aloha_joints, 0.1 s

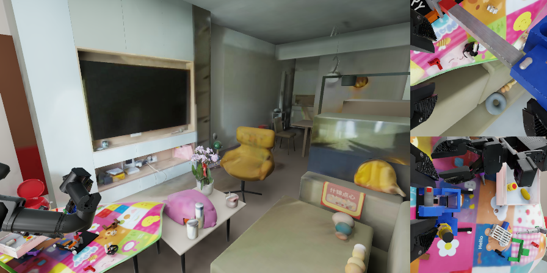R joints -65 -45 57 -129 -23 69 66, 379 -40 289, -5 51 -86, 99 10 0, 41. L joints 7 51 -35 -126 68 21 -8, 280 -25 154, 33 -89 -32, -60 -46 66, 44. Camera -243 -1218 1021, 89 39 -24, 41 -91 0
[0.124, 0.882, -0.616, -2.197, 1.183, 0.372, -0.141, 0.54, -1.142, -0.785, 0.989, -2.246, -0.398, 1.210, 1.149, 0.50]

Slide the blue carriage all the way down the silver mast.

[0.124, 0.882, -0.616, -2.197, 1.183, 0.372, -0.141, 0.54, -1.133, -0.788, 0.991, -2.246, -0.395, 1.205, 1.144, 0.00]
